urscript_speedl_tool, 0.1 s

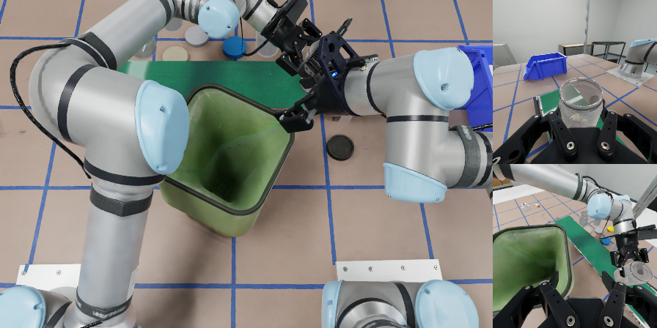R 99 621 386, -50 78 37, 58 0 81, 87. L 204 770 579, 78 45 -43, -49 0 -87, 75. Camera 926, 2 93 38, 100 -3 0

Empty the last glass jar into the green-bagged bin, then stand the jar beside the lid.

speedl(in_tool([-0.003, -0.002, 0.002, 0.00, 0.00, 0.00]), a=5) # right
rq_move(0) # right
speedl(in_tool([0.000, 0.000, 0.000, 0.00, 0.00, 0.00]), a=5) # left
rq_move(155) # left
